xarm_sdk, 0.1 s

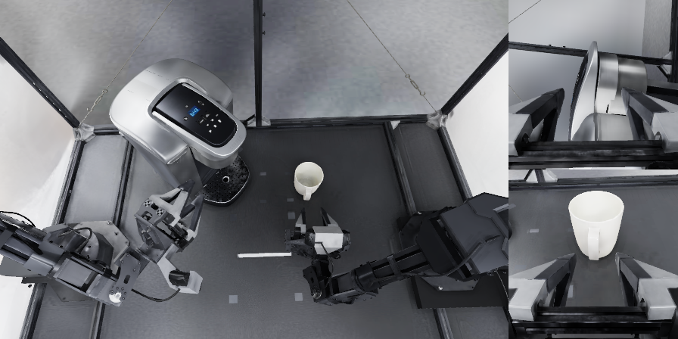R 94 -128 98, 95 -3 -30, -3 -100 0, 39. L 73 138 298, 82 -57 -1, -9 -11 -99, 59. Camera -143 18 841, 44 0 -90, -3 -100 -2
right.set_servo_cartesian([93.9, -128.1, 97.6, 179.8, -72.4, -1.4])
right.set_gripper_position(554)
left.set_servo_cartesian([73.5, 137.5, 298.3, -90.6, -7.9, -124.7])
left.set_gripper_position(834)

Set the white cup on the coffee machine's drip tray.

right.set_servo_cartesian([117.2, -124.4, 71.3, 178.4, -72.2, -3.1])
right.set_gripper_position(571)
left.set_servo_cartesian([73.7, 137.7, 298.2, -90.6, -7.8, -124.7])
left.set_gripper_position(846)
